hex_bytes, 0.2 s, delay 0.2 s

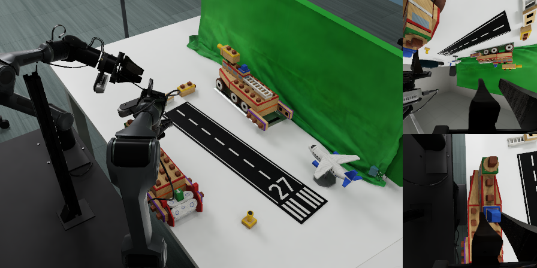R -159 857 907, -19 94 29, 84 0 55, 31. L -199 774 1132, 91 42 -3, 4 0 100, 37. Camera 994, 0 67 74, 100 0 0

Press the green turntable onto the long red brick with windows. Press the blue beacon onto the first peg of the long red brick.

7F37FA80C8097F38037A1800800800800800800A18
